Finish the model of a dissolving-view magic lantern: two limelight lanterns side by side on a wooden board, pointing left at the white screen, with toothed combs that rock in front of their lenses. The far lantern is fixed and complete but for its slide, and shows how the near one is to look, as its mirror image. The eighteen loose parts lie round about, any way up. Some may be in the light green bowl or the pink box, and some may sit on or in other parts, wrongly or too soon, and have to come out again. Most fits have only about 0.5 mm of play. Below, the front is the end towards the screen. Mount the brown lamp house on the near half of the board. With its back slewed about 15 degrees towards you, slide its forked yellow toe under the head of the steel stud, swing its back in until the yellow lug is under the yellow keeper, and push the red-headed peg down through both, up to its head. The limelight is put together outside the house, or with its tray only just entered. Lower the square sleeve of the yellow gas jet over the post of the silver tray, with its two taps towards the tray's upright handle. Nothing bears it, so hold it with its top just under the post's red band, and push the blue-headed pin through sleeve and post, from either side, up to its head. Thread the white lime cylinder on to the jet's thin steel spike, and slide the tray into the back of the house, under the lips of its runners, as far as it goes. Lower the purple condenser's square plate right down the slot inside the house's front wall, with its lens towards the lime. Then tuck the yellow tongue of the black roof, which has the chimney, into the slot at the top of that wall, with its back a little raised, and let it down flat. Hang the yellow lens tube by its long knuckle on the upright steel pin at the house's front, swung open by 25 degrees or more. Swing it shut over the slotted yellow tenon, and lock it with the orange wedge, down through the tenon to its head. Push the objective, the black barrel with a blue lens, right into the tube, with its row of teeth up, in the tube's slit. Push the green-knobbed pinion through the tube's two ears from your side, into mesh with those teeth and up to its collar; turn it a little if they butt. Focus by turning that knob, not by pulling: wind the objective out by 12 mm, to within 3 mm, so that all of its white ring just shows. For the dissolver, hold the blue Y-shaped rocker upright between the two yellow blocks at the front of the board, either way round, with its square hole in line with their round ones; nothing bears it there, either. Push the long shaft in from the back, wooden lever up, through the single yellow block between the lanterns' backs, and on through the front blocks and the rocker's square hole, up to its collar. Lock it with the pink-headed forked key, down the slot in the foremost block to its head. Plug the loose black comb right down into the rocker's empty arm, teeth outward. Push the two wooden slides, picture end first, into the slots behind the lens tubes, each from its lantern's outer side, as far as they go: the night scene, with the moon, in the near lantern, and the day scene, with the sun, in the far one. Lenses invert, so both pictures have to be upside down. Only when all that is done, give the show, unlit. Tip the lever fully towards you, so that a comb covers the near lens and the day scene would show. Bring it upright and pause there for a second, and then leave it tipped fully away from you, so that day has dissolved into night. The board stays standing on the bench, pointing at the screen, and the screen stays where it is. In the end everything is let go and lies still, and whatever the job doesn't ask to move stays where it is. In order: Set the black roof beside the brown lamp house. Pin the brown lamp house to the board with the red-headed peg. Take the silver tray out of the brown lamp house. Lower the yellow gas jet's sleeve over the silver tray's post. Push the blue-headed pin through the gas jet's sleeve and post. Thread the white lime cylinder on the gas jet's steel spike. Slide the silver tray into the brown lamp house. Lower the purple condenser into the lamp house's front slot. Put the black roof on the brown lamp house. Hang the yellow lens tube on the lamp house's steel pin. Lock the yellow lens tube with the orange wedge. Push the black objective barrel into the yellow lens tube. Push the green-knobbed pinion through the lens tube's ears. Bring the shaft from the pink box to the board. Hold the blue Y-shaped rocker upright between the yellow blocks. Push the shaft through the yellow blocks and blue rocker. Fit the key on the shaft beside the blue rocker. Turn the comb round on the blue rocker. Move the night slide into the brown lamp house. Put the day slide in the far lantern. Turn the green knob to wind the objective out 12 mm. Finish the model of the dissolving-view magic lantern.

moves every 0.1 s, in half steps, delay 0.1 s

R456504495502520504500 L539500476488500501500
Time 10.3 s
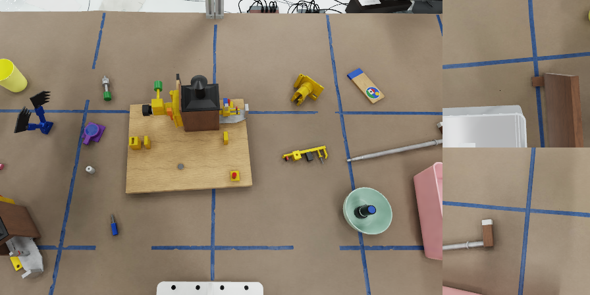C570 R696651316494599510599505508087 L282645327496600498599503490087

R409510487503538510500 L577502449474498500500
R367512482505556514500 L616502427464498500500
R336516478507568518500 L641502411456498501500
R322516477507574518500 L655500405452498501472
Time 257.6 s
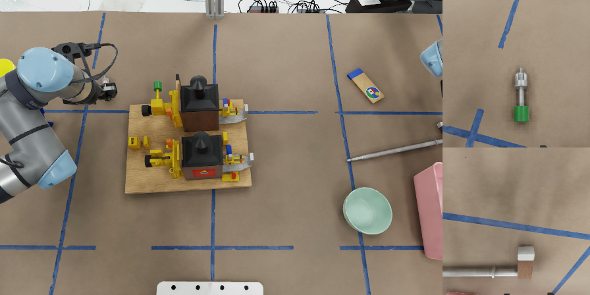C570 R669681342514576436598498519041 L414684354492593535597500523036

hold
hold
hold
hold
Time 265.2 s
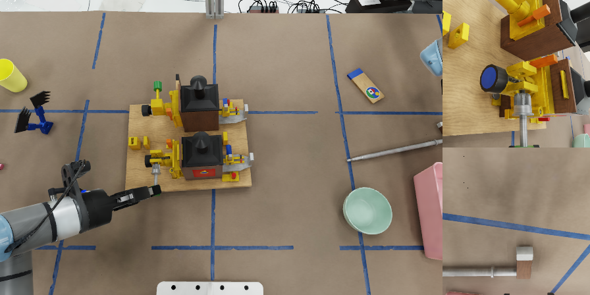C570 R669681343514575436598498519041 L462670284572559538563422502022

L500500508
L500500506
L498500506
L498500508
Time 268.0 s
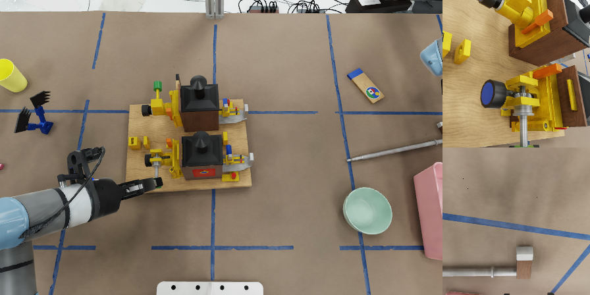C570 R669681343514575436598498519041 L462670289560571537576435502022

L498498504
L498498504
L498498504
L498498504
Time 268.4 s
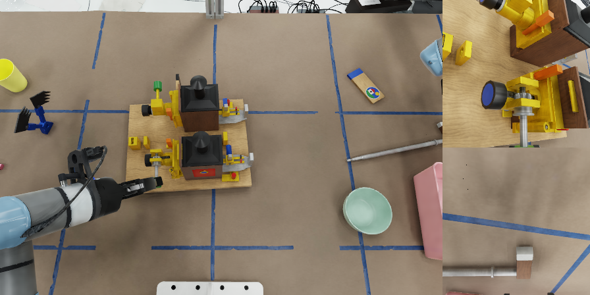C570 R669681343514575436598498519041 L462670290559572537577436502022

L498498504
L498498504
L498498504
L498498504
L498498504
L498498504
L496498504500502494490
L496498504499504488490
L496496506499504480490
L496496506499504476490
L498496506496500472490
L500494504494496470490
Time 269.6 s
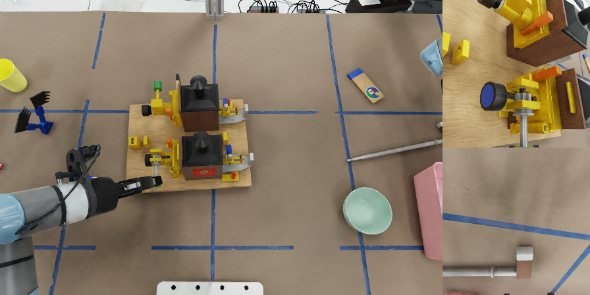C570 R669681343514575436598498519041 L461670290564568536572431501022

L502498502497494476490
L502500502501492484490
L500502502504494496490
L500504502506498506490
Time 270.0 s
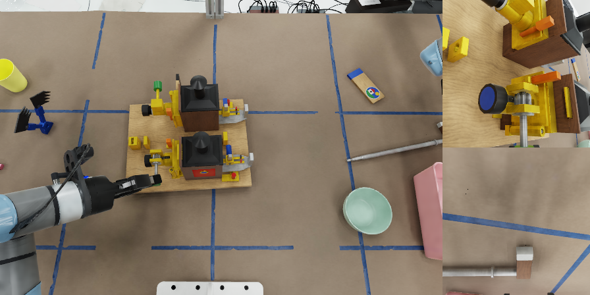C570 R669681343514575436598498519041 L462670291570561536565424504022

L498504502507500516490
L498504502506504526490
L496500502502504530490
L496498502498504532490
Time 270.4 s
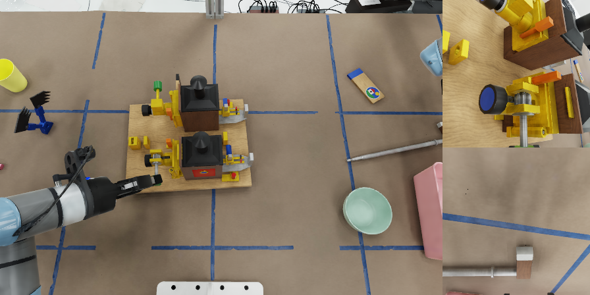C570 R669681343514575436598498519041 L462670291567564538568427502022

L496498502497502524490
L498498502497502516490
L498498500499500510490
hold
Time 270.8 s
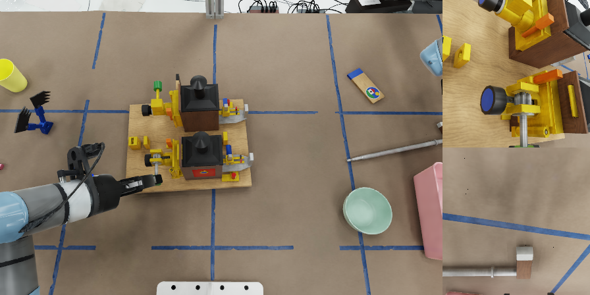C570 R669681343514575436598498519041 L461670291560571536576435502022

hold
hold
hold
hold
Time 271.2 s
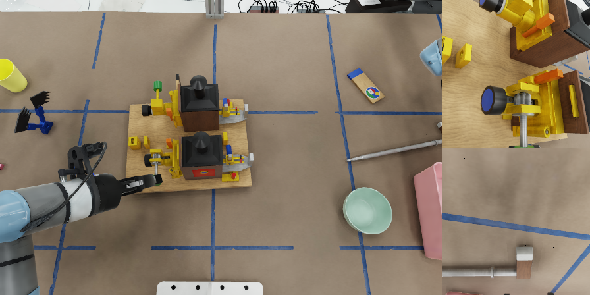C570 R669681343514575436598498519041 L461670291559572536577436502022

hold
hold
hold
L500502500499500514490
L500502500500498528490
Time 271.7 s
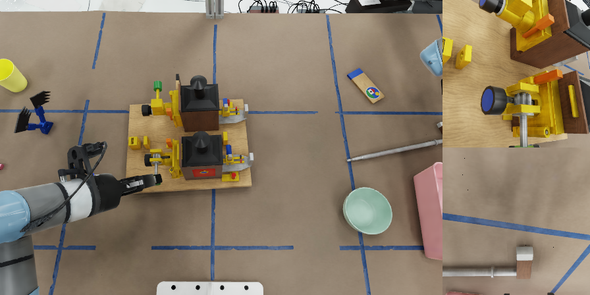C570 R669681343514575436598498519041 L461670291559572537577436502022

L500502500499498544490
L498502500499498554490
L496502500498500560490
L496502500498500564490
